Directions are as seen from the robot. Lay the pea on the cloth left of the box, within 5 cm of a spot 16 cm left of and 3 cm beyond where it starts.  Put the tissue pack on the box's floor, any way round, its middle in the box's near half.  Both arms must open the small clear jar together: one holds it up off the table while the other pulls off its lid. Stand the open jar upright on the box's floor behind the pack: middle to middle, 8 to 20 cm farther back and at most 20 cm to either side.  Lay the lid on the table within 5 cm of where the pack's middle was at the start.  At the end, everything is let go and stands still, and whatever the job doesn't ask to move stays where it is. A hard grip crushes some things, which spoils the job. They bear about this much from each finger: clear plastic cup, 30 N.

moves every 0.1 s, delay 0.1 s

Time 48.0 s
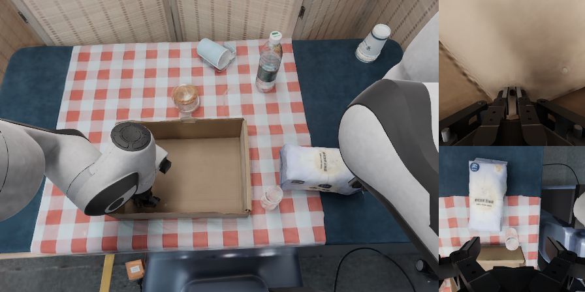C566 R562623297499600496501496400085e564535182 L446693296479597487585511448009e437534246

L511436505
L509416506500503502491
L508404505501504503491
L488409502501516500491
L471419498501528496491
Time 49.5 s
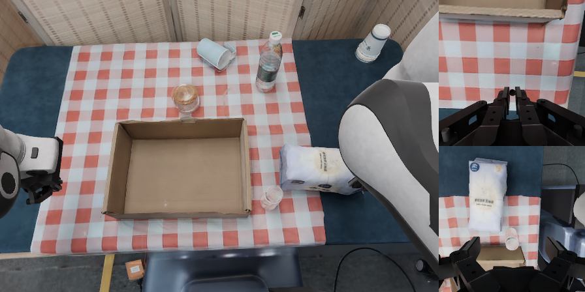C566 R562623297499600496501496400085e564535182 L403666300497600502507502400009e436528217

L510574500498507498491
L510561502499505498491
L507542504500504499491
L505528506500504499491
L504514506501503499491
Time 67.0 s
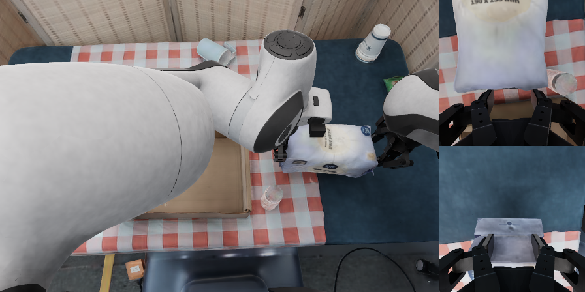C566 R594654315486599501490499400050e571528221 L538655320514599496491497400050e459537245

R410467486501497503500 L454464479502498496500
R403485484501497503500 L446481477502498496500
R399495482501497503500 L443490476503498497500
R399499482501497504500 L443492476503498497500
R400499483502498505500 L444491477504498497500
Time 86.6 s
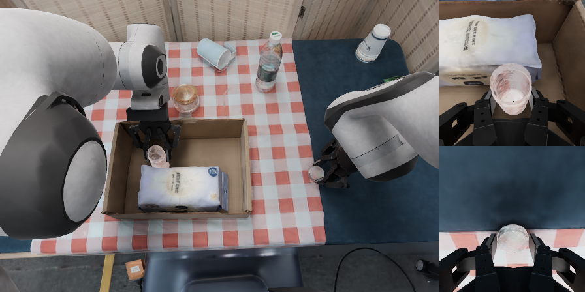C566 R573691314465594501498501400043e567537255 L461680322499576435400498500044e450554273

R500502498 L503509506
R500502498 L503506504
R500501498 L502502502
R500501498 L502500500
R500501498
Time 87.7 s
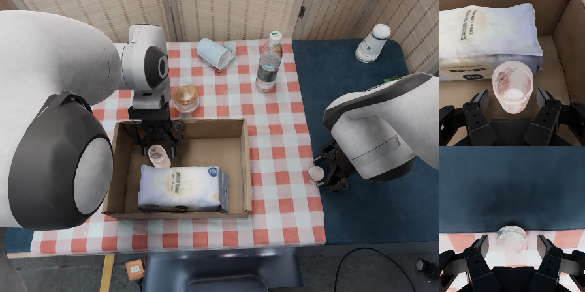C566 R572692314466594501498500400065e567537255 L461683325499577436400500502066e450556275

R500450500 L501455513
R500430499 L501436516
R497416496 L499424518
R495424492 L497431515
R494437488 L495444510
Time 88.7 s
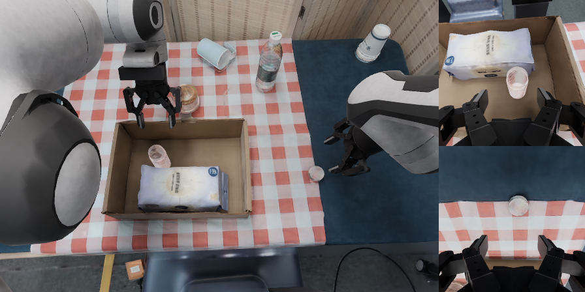C566 R572666316466594503499503400066e568529230 L463659336500578437400502503066e449553272

R501494490497501501500 L493492492497498502500
R501493492 L494493494498498502500
R500493494 L496494496
R499495497 L498494498
R499497498 L500495498
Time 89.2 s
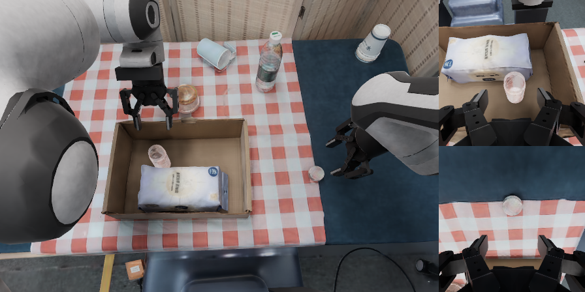C566 R573665314466594500499500400066e569528229 L462658334500576435400501501066e449553272

L500497499
hold
hold
R501502501 L499501498
R501502501 L499501498
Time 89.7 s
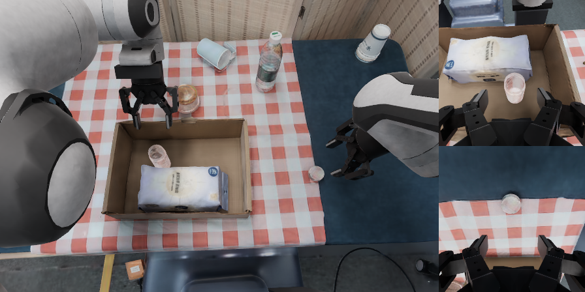C566 R572664313465594501498500400066e569528227 L462657334500576435400500501066e449552271

R501502501 L499501498
R501502501 L500501498
R501502501
R501502501
R501502501
R501502501
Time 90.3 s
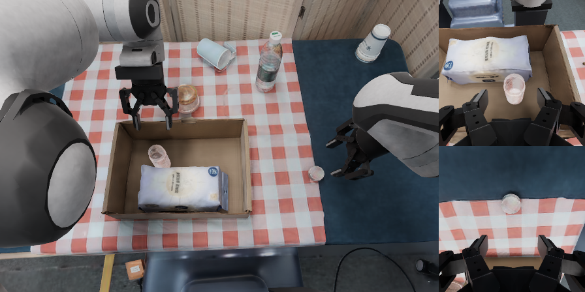C566 R572664313465594501498500400066e569528227 L462657334500576435400500501066e449552271

R501502501
R501501502
R501501502
R501500502
R501500502
R501500503
R501500503
R501500502
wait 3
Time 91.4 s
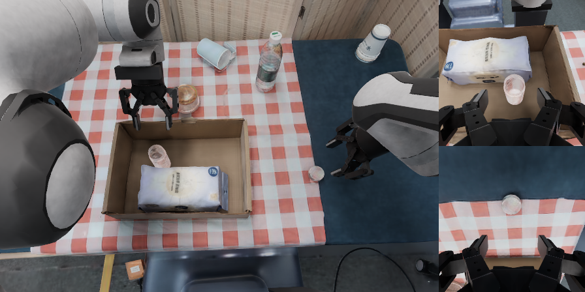C566 R573664314465594500498500400066e569528228 L462657333500576435400500501066e449552271

hold
hold
hold
hold
hold
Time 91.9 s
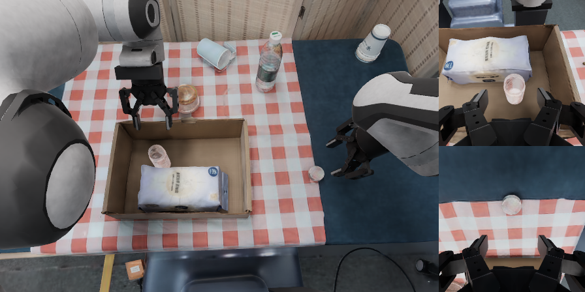C566 R573664314466594501498500400066e569528228 L462657334500576435400500501066e449552271

hold
hold
hold
hold
hold
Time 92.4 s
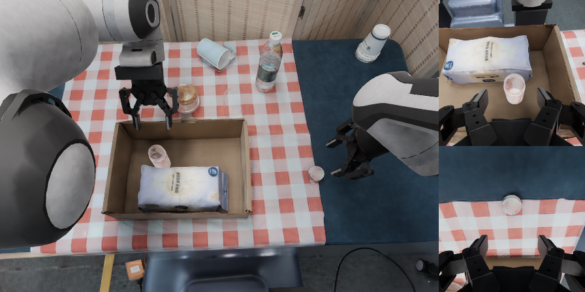C566 R573664314466594501499500400066e569528228 L462657334500576435400500501066e449552271

done
